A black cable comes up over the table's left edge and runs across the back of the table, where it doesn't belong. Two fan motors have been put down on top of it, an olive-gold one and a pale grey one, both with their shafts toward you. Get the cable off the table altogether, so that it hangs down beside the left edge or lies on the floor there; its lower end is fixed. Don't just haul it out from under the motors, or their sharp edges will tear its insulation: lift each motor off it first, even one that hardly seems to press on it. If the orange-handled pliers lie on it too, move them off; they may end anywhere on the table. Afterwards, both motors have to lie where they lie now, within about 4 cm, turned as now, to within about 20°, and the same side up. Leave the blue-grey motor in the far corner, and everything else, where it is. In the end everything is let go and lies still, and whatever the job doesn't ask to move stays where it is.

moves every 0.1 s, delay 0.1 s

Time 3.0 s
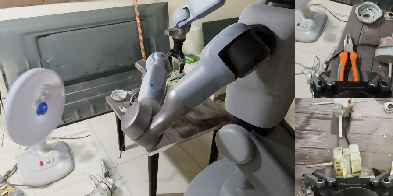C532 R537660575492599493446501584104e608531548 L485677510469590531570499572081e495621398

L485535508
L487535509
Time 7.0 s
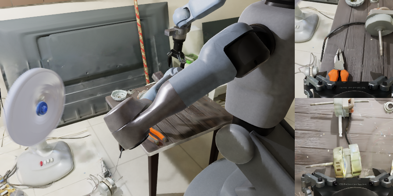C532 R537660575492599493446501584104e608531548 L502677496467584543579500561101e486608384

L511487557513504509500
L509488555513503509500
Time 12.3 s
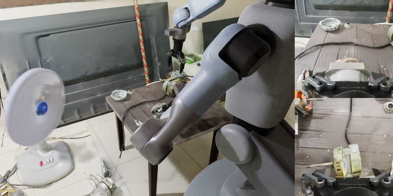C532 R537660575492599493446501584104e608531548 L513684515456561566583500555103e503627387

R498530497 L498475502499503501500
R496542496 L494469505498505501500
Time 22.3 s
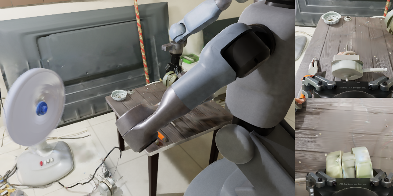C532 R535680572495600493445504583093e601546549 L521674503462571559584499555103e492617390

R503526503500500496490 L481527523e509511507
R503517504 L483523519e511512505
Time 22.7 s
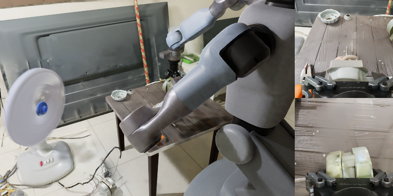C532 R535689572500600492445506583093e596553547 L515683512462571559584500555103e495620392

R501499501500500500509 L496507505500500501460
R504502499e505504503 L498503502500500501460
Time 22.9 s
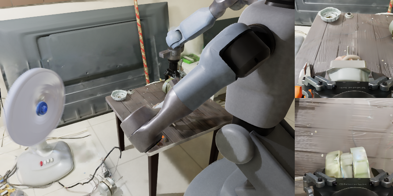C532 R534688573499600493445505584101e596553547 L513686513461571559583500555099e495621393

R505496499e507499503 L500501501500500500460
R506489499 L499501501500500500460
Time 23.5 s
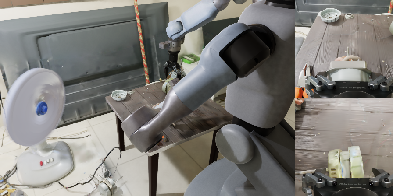C532 R534674574498600493445505584102e601544548 L513686514461571559583500555095e496621393

R515455508 L495483508
R514459508 L489477519e501502508
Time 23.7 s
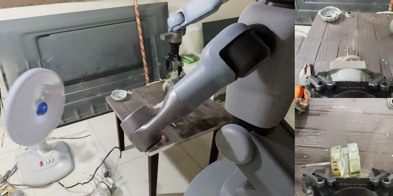C532 R535663576498600493445505584102e604537548 L513686513462572557584501555095e495621394

R512474505 L479478538503499501490e504505518
R510486503 L473485549504499501490
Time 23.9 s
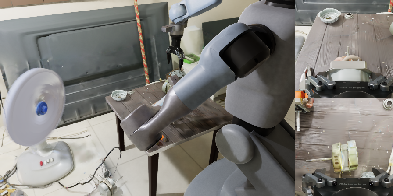C532 R537654578498600493445505584102e607532547 L511683517462573557584501555095e496621396

R509498498 L468490553503499501490
R507504499 L464489555503498502490
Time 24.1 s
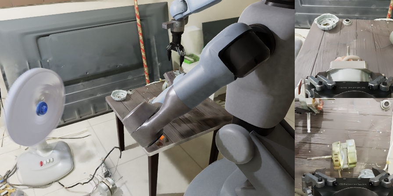C532 R537651579498600493445505584102e608530547 L507683526462572558584500554095e496622402

R507507498 L467489551503499502490e505500532
R507507498 L472490544503499501490e505500528
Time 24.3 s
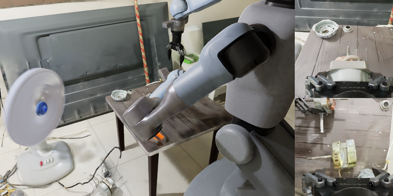C532 R537650579498600493445505584102e608529547 L501683536462572558584501555095e497621408

R507507498 L480497528
R507506498e496497498 L486500519
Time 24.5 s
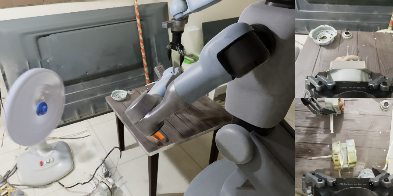C532 R538650579498600493445505584102e608529547 L497684543461571558584500555095e498622413

R505505498e495496497 L493502511
R502502500 L496500507
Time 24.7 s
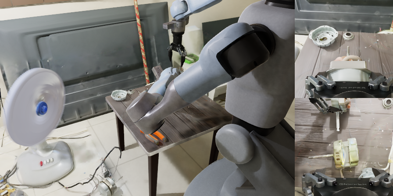C532 R539652579499600493445506584102e607529547 L495686545461571558583500555095e498622415

L498496505501500501514
L500496503501500501509
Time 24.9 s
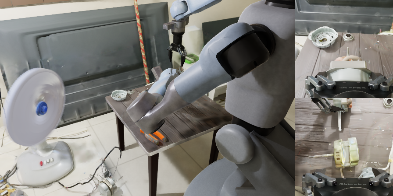C532 R539652579500600493445506584102e607529546 L494686546461571559583500556095e499622415

L501495502501500500508
L501497499
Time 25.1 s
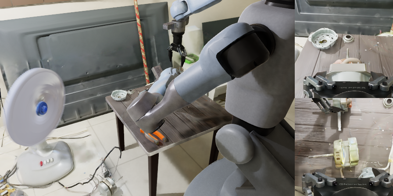C532 R539652579500600493445506584102e607529546 L494685546460570559583500556101e499622416

L505493494
L507489488
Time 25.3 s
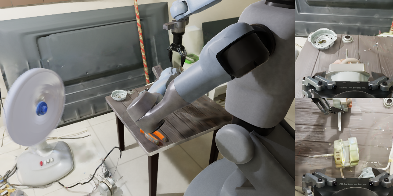C532 R539652579500600493445506584102e607529546 L494684546460570559583500556103e498622415

L516476478
L522465470
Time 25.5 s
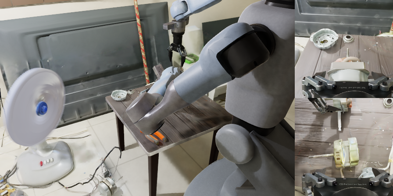C532 R539652579500600493445506584102e607529546 L496682543460570559583500556103e498622413

L525460471
L525462473
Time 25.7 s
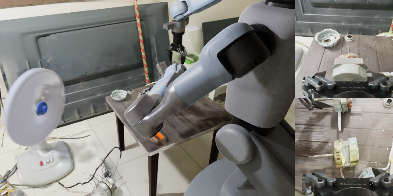C532 R539652579500600493445506584102e606529546 L500675536459570558583501556103e497621409

L517472480
Re496496497 L512482488
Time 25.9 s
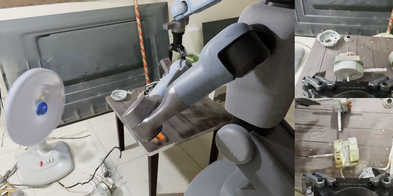C532 R539652578499600493445506584102e606529546 L504668531460570559583500556103e496621405

Re496496497 L505492494
L503497498e496496500
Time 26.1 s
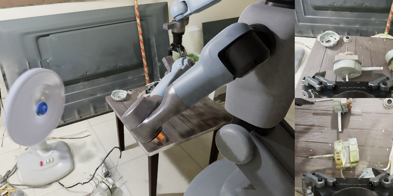C532 R539652578499600492445506584102e606528546 L506665529460570559583500556103e496621404

Le496496501
L499498500
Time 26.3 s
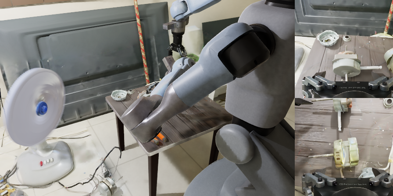C532 R539652579500600493445506583102e606528546 L506665529461570559583500556103e495621404

L500498499
hold
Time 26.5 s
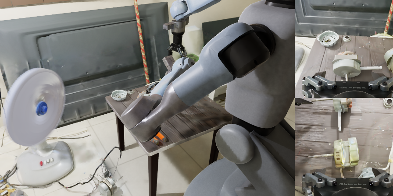C532 R539652578500600493445506583102e606528546 L506665529460570559583500556103e495620404

hold
hold
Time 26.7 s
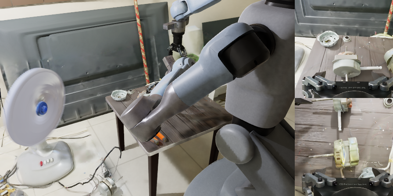C532 R539652578500600493445506584102e606528546 L506665529460570560583500556103e495620404

hold
hold
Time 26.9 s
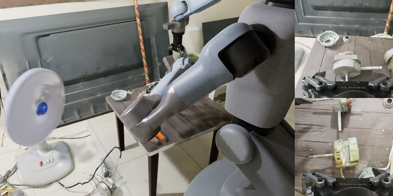C532 R539652578500600493445506584102e605528546 L506665529460570560583500556103e495620404

hold
hold
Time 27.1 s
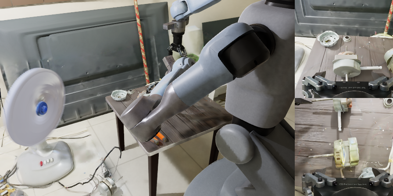C532 R539652578500600493445506584102e605528546 L506665529460570560583500556103e495620404

hold
hold
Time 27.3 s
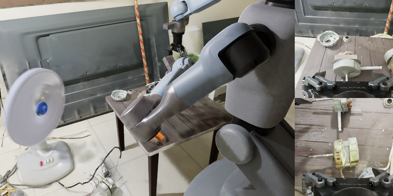C532 R539652578500600493445506584102e605528546 L506665529460570560583500556103e495620404

hold
hold
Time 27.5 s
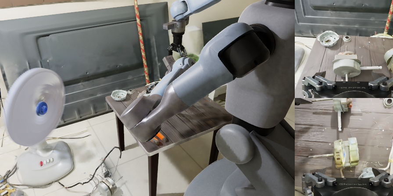C532 R539652578500600493445506584102e605528546 L506665529460570559583500556103e495620404

hold
hold
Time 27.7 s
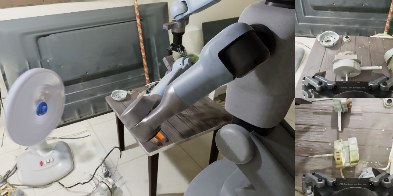C532 R539652578500600493445506584102e605528546 L506665529460570559583500556103e495620404

hold
hold
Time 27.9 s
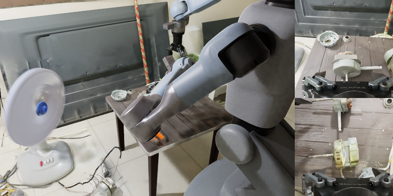C532 R539652578500600493445506584102e605528546 L506665529460570559583500556103e495620404

done
